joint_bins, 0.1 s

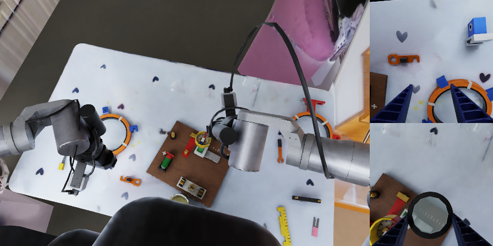R joints -91 -52 90 -111 -56 59 -15, 436 -72 188, 47 16 -87, 32 -95 0, 60. L joints -35 79 -48 -123 76 79 -140, 234 287 129, -18 0 -98, 4 100 -1, 55. Camera 140 -12 915, 36 8 -93, 23 -97 0

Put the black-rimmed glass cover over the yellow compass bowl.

127 131 127 123 130 133 135 44 134 133 129 131 131 124 133 138
